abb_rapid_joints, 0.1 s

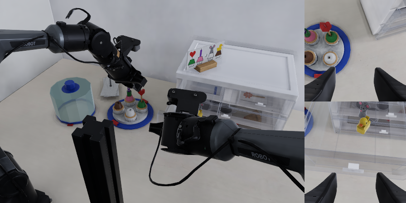R joints 61 84 -52 -54 51 92, 248 -53 202, 71 7 -70, 12 -99 3, 46. L joints -26 87 -66 2 42 -6, 363 155 221, 49 -17 -85, -29 -96 2, 44. Camera -199 -140 657, 72 30 -62, 38 -93 0
T_ROB_R: MoveAbsJ [61.1,84.2,-52.0,-54.4,51.4,91.9], vmax, fine, tool0;
T_ROB_R: g_MoveTo 45.8;
T_ROB_L: MoveAbsJ [-25.8,87.5,-66.4,2.4,42.4,-6.2], vmax, fine, tool0;
T_ROB_L: g_MoveTo 43.8;

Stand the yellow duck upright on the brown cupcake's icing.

T_ROB_R: MoveAbsJ [55.1,76.1,-50.8,-37.2,48.3,63.3], vmax, fine, tool0;
T_ROB_R: g_MoveTo 46.1;
T_ROB_L: MoveAbsJ [-34.1,88.2,-75.7,7.5,52.8,-15.3], vmax, fine, tool0;
T_ROB_L: g_MoveTo 45.2;
